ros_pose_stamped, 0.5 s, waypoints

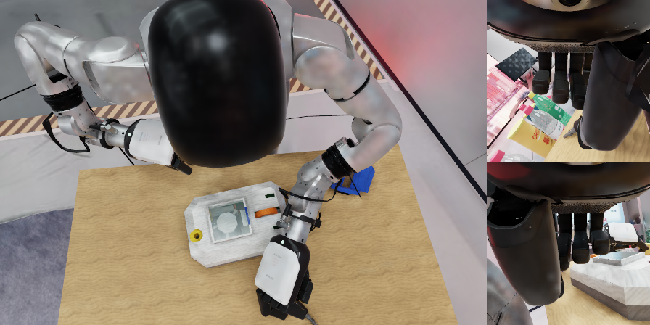R -12 -62 274, -10 60 -80, 34 77 54, 26, tips 5 94 210, -10 166 199, -14 78 131, -32 80 122, -51 87 115. L 331 96 211, 27 21 -94, -61 79 0, 47, tips -54 -80 191, -71 -181 185, -50 -79 119, -66 -79 108, -83 -84 96. Camera 295 -6 895, -39 5 -92, 13 99 0
right_pose: {position: {x: -0.0125, y: -0.0616, z: 0.2744}, orientation: {x: -0.149, y: -0.936, z: -0.303, w: 0.101}}
right_gripper: {position: 0.0258}
right_thumb: {thumb_x: 0.0049, thumb_y: 0.0938, thumb_z: 0.2095}
right_index: {index_x: -0.0097, index_y: 0.1661, index_z: 0.1993}
right_middle: {middle_x: -0.0142, middle_y: 0.0781, middle_z: 0.1308}
right_ring: {ring_x: -0.0318, ring_y: 0.0797, ring_z: 0.1222}
right_little: {little_x: -0.0514, little_y: 0.0873, little_z: 0.1153}
left_pose: {position: {x: 0.3309, y: 0.0964, z: 0.2109}, orientation: {x: -0.320, y: 0.931, z: 0.056, w: 0.165}}
left_gripper: {position: 0.0468}
left_thumb: {thumb_x: -0.0536, thumb_y: -0.0797, thumb_z: 0.1908}
left_index: {index_x: -0.0710, index_y: -0.1805, index_z: 0.1848}
left_middle: {middle_x: -0.0496, middle_y: -0.0791, middle_z: 0.1189}
left_ring: {ring_x: -0.0656, ring_y: -0.0786, ring_z: 0.1081}
left_little: {little_x: -0.0834, little_y: -0.0836, little_z: 0.0960}

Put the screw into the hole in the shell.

right_pose: {position: {x: -0.0124, y: -0.0616, z: 0.2744}, orientation: {x: -0.149, y: -0.936, z: -0.303, w: 0.101}}
right_gripper: {position: 0.0303}
right_thumb: {thumb_x: 0.0049, thumb_y: 0.0947, thumb_z: 0.2097}
right_index: {index_x: -0.0097, index_y: 0.1658, index_z: 0.1993}
right_middle: {middle_x: -0.0142, middle_y: 0.0781, middle_z: 0.1307}
right_ring: {ring_x: -0.0317, ring_y: 0.0797, ring_z: 0.1219}
left_pose: {position: {x: 0.3396, y: 0.1051, z: 0.1904}, orientation: {x: -0.321, y: 0.931, z: 0.060, w: 0.163}}
left_gripper: {position: 0.0438}
left_thumb: {thumb_x: -0.0535, thumb_y: -0.0795, thumb_z: 0.1907}
left_index: {index_x: -0.0710, index_y: -0.1806, index_z: 0.1848}
left_ring: {ring_x: -0.0656, ring_y: -0.0786, ring_z: 0.1080}
left_little: {little_x: -0.0833, little_y: -0.0836, little_z: 0.0959}
